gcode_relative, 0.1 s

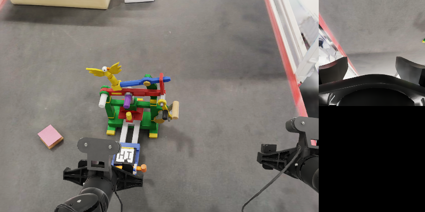R 278 -312 232, 62 -1 -79, 3 100 1, 85. L 252 95 208, 70 1 -72, 7 99 8, 64. Camera 22 -23 795, 56 0 -83, 1 -100 0

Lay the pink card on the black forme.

T1 G91 G1 X0.0 Y0.0 Z0.0 A0.0 B0.0 C0.0 S85.8
T2 G91 G1 X12.8 Y2.7 Z2.5 A0.4 B1.1 C-0.7 S78.8
